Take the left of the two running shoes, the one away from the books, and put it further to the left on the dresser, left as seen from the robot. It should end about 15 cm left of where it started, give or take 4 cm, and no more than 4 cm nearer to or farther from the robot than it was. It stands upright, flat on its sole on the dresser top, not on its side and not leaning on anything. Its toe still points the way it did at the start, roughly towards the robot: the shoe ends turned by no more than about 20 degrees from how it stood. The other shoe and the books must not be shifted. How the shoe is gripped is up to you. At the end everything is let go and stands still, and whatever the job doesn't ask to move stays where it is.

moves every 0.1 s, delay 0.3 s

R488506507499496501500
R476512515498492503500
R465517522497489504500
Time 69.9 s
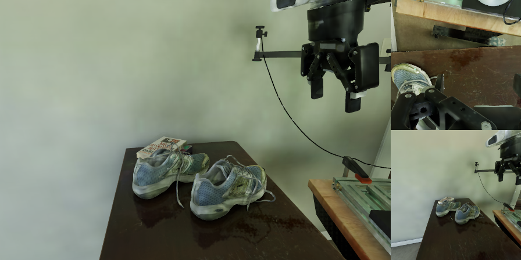C521 R561530349522597507513505401088e663439336

R470516521498490503500
R468517522498489502500
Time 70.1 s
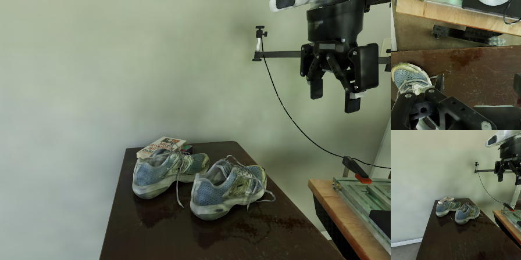C521 R560530350521598507514504401088e662438336

R464517524498488503500
R458517527498487504500
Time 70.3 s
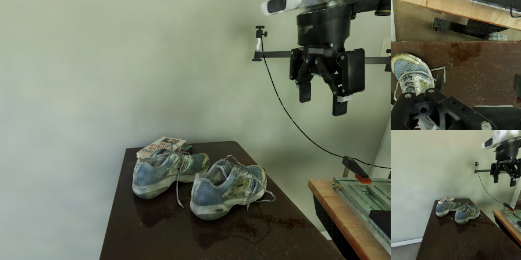C521 R556533352518598507519503402088e659437337

R465513523498489503500
R465515523498489503500
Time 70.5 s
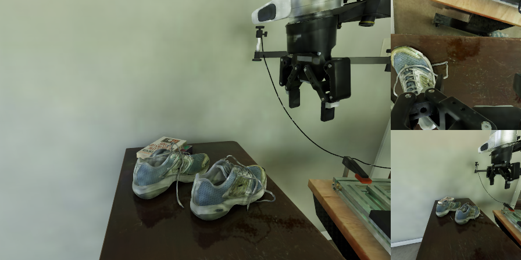C521 R552536354516598506523502403088e655435337

R463518524498487504500
R459521526498486504500
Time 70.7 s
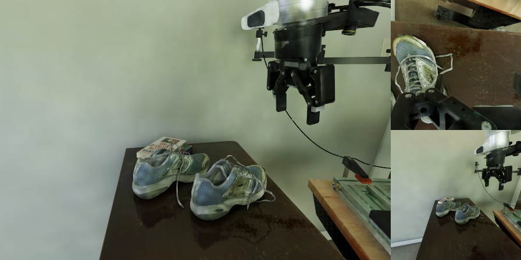C521 R547538357514599505528501404088e650433339

R466517522499489503500
R465519522499488503500
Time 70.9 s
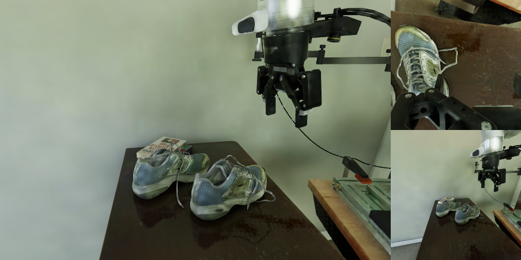C521 R543541360512599504533500405088e645431340

R463521522499487504500
R460525524499486504500
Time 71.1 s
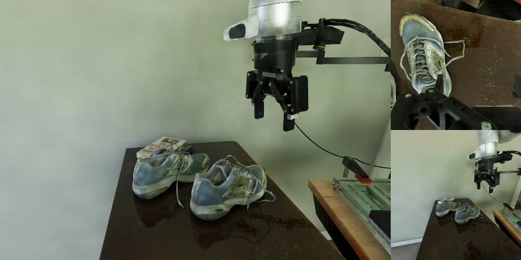C521 R538544363509600504538500407088e640430341

R468520520499489503500
R469522518498489503500
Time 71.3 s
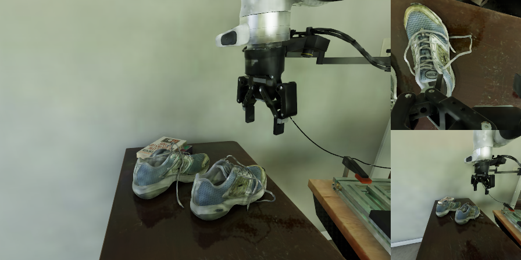C521 R534547365508600503542500409088e635429342

R469522516498489503500
R470522514497490504500
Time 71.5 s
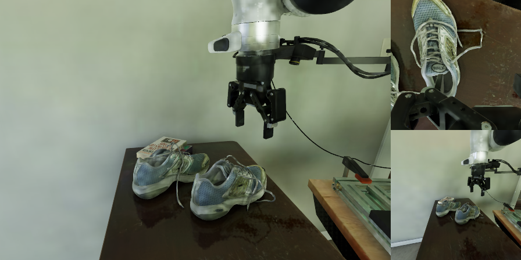C521 R530551368505600503548500412088e629428343

R473520513498491503500
R476517512498492503500
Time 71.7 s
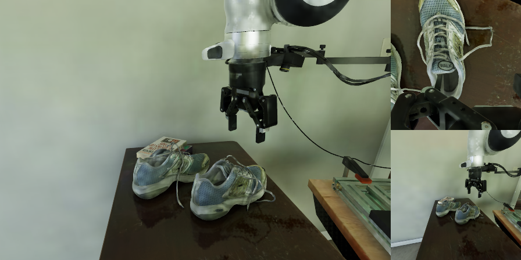C521 R527554371504600503552500415088e624428344

R479513510499494503500
R482510508499495503500
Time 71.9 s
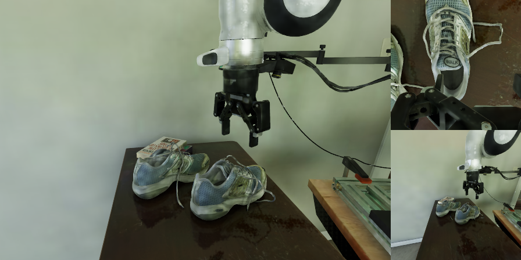C521 R524557373503600502556500417088e619428344

R484507506499497502500
R486506506
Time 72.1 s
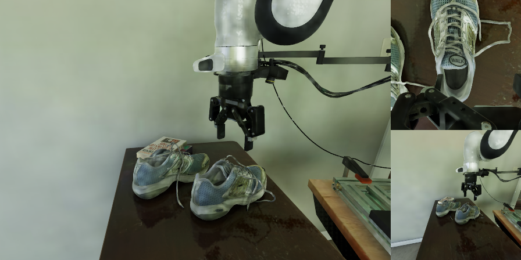C521 R521560374502600501558500419088e615428345

R486506506
R487505505
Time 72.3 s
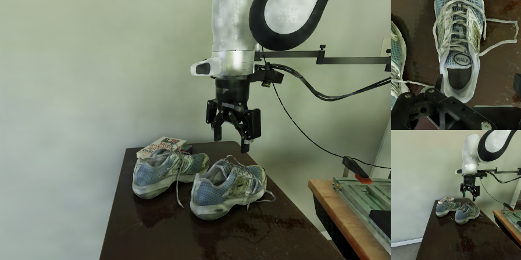C521 R520562375502600501560500420088e612429345

R488505505
R488505504
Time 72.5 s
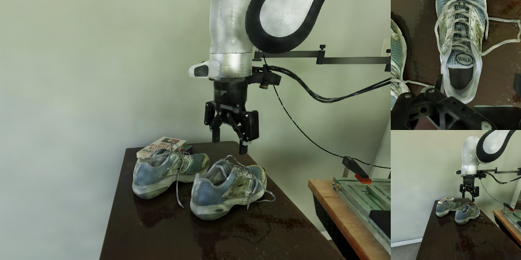C521 R519563375502600500560499420088e610429345

R489503504
R490501503
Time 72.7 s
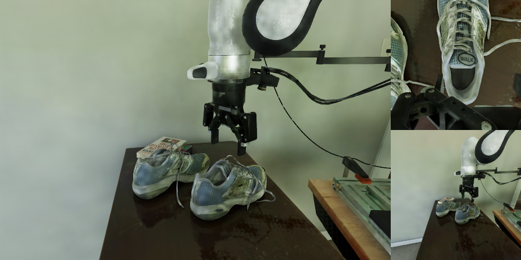C521 R518564376502600500560499420088e608429345

R491499503
R492498503
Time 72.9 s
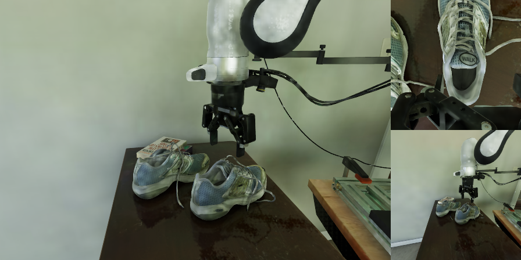C521 R518565376502600500560499420088e607429345

R492498503
R493498502
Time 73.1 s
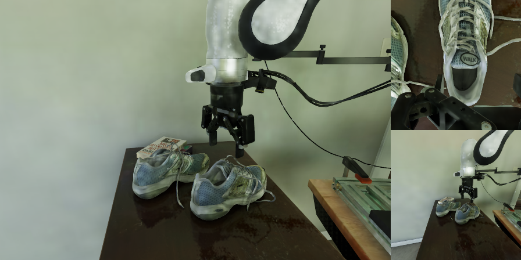C521 R517565376502600500560499420088e607430345

R494499502
R496500501
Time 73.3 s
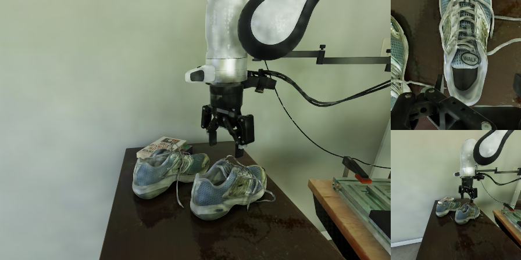C521 R517565376502600500560499420088e606430345

R498500501
R499500500
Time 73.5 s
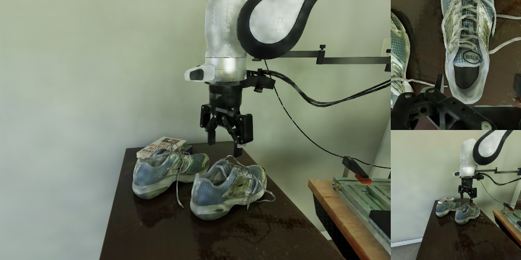C521 R516565377501600500561500421088e606430345

hold
hold
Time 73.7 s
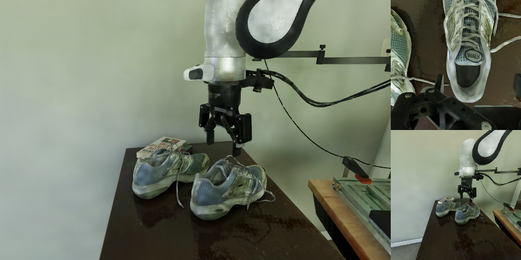C521 R516565377500600500561500421088e606430345

hold
R500515500
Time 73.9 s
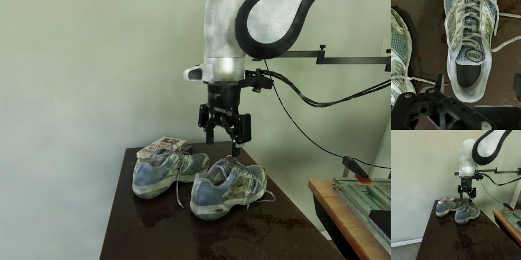C521 R515565377500600500561500421088e606430345

R500530501500499500500
R501539502
R503547501
R504549500
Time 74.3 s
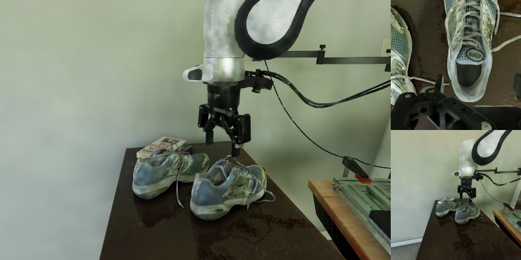C521 R515566377500600500561500421088e604430345

R504543499
R503537498
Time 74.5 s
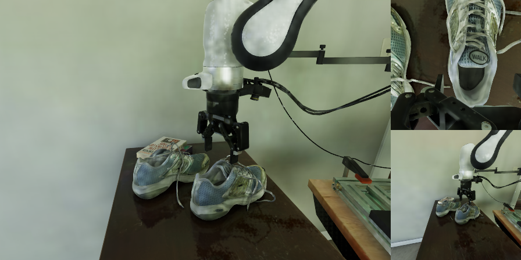C521 R514571377499600500562500421088e600431345

R502525496
R502517496
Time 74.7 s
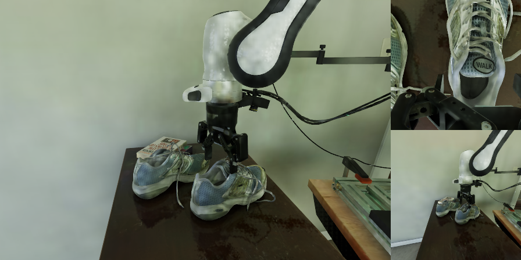C521 R515578378500600500562500421088e594433345

R501508496
R500503497
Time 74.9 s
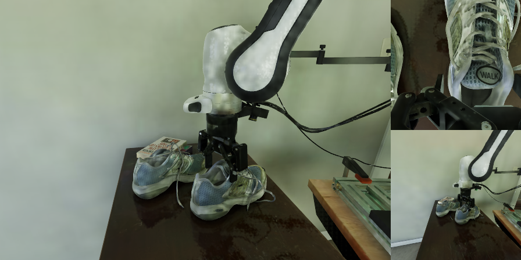C521 R515584378500600500562500421088e589435345

R500500497499500501460
R500499497499500501460
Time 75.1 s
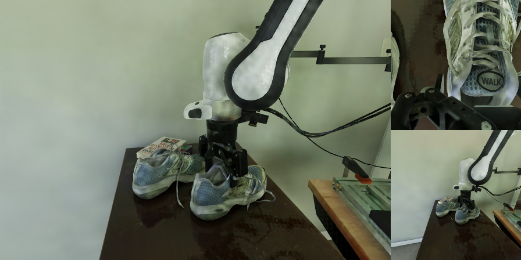C521 R515587378501600501562500421088e587436345

R501499497499500500460
R501499498500500500460
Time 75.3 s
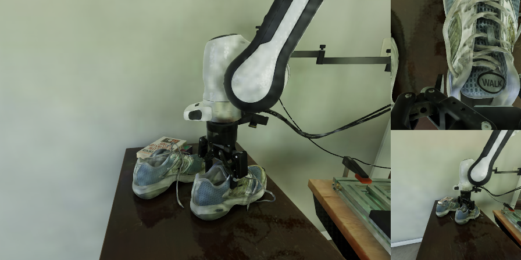C521 R515587378501600501562500421086e587436345

R501499498500500500460
R501499498500500500460
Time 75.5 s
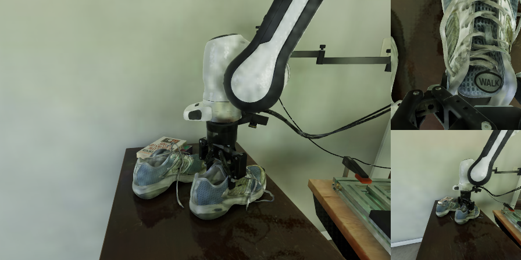C521 R515587378500600500562500421077e587436345

R501499498
R501499498
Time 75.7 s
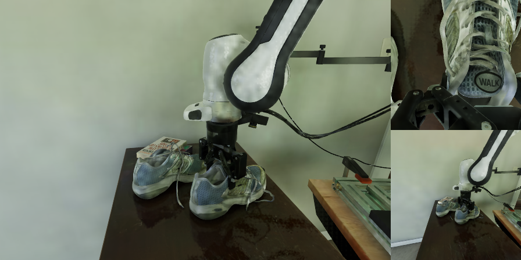C521 R515587378500600500562500421077e587436345

R501500498
R501500498
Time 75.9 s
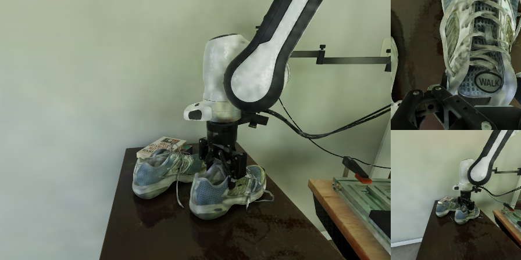C521 R515587378500600500562500421077e587436345

R501477494
R501454491
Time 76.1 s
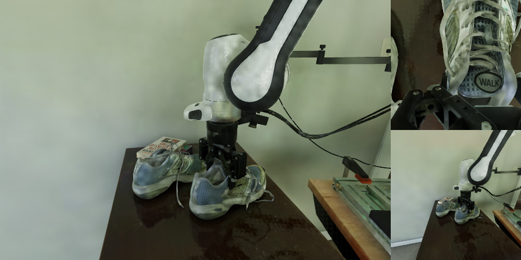C521 R515587378500600500562500421077e587436345

R501455491
R503462492
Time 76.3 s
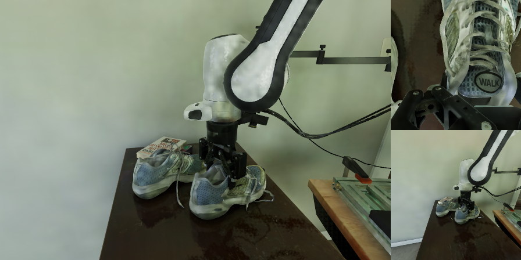C521 R515587378500600500562500422077e587436345

R506476496
R509488498
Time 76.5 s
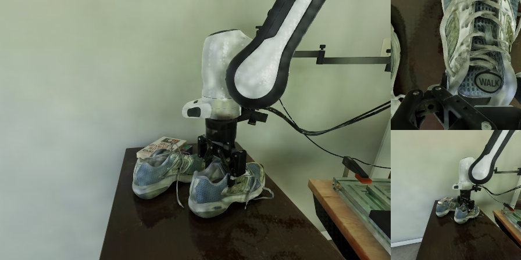C521 R514583377500600502563501423077e590435345

R509495499
R508496500
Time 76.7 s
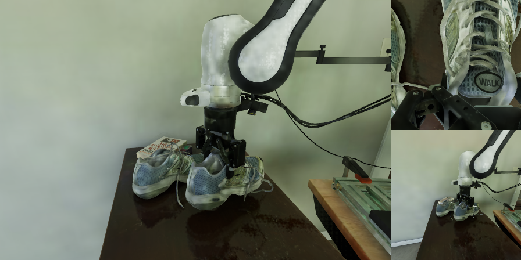C521 R513577376499600501563502423077e594433345

R506495500
R503495500
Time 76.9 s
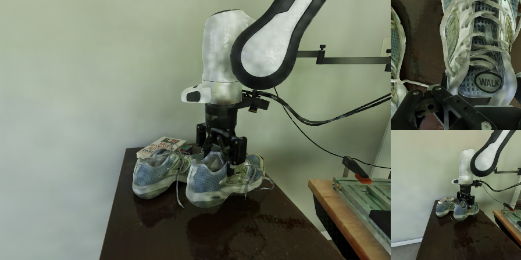C521 R514576375499600501563501423077e596432345

R501496500
R500497499
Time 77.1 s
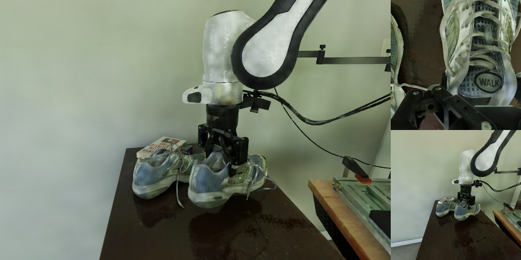C521 R515577375500600501562500422077e596432345

hold
hold
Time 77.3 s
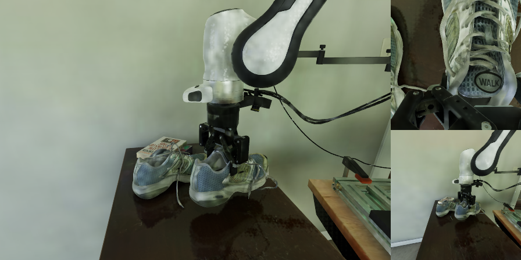C521 R515576376501600500562500421077e597432345

hold
hold
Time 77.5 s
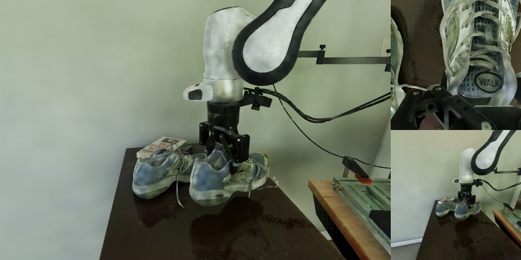C521 R515575375500600500562500421077e598432345

hold
hold
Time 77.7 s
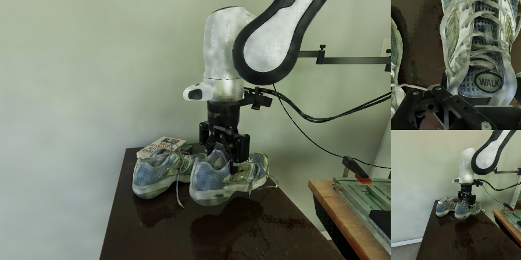C521 R515575375500600500562500421077e598432345

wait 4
R499501486
R498501471
R497501457
R497500461
R498499460
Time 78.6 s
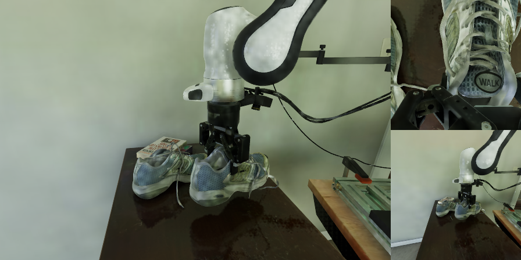C521 R515575374501600500562500421077e598432344

R498498460
R498497455
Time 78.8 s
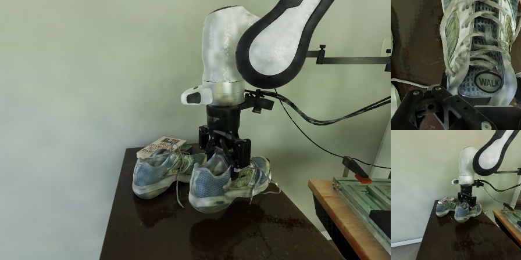C521 R515576368501600501562500421077e598432343

R498497464
R498500462
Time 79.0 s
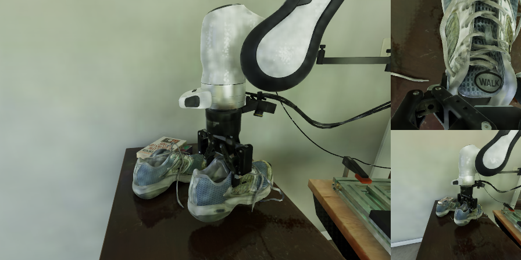C521 R515576362502600501562499422077e598432342

R499503462
R499505463
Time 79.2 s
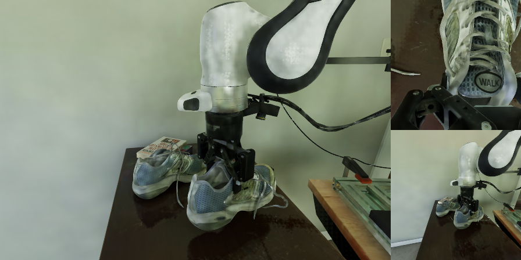C521 R514576356502600501562499422077e598431341

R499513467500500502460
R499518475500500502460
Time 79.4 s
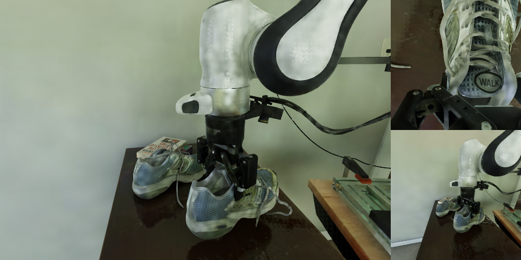C521 R514576351502600501562499422073e599431340

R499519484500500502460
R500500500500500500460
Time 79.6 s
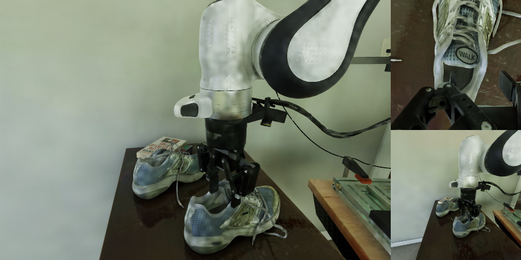C521 R514576345502600501562499422053e599431339

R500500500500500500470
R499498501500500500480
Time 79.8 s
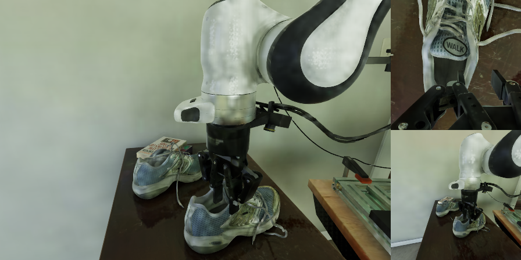C521 R514577341501600501562500422035e599431338

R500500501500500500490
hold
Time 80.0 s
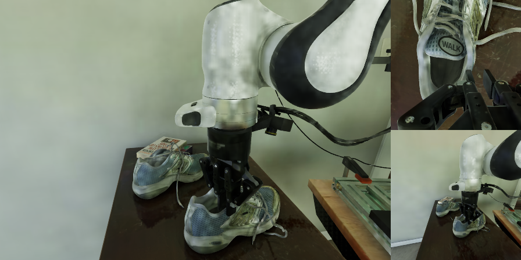C521 R514578341501600501563500422014e598431338

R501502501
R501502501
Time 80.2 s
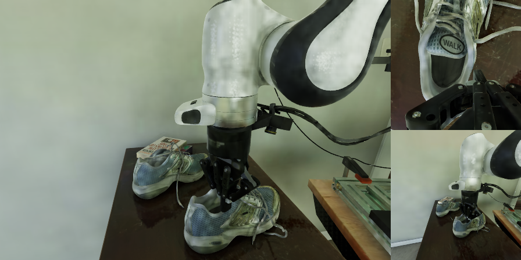C521 R514577341500600501563500422000e599431338

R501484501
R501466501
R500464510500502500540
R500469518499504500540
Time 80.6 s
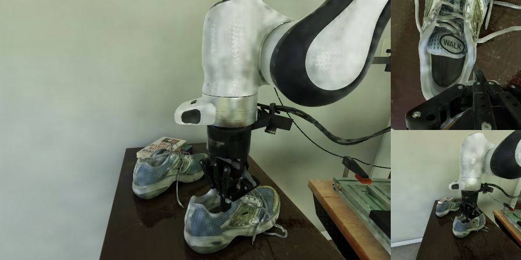C521 R514577341501600501563500422000e599431338

R501480523499505500540
R501490524500504500540
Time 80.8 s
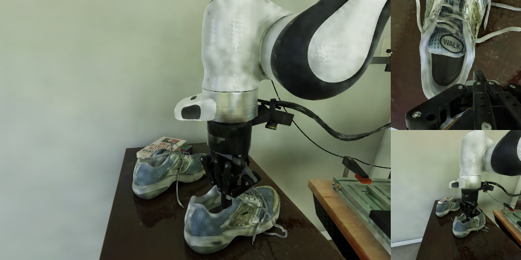C521 R514573341501600501563500422001e602430339

R500495520500503499540
R500498515500502499540
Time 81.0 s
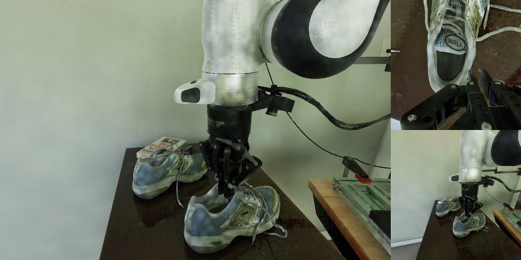C521 R514568343500600501561500421018e606429340

R499499512500503499540
R498499512500504499536
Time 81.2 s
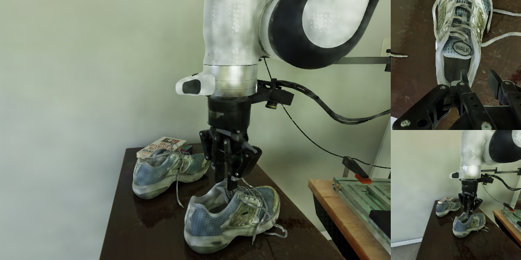C521 R514566346500600500559500419037e608429341

R498500512500505499527
R498500510500505499517
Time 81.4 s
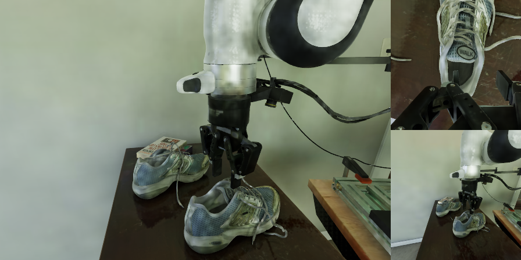C521 R514566348500600500557500418056e608429341

R498500509500504499507
R498501507
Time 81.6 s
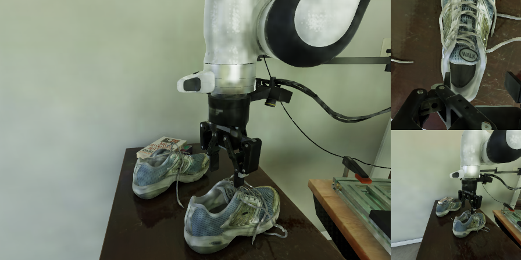C521 R514566350500600500556500417076e608429341

R498501505
R497501504
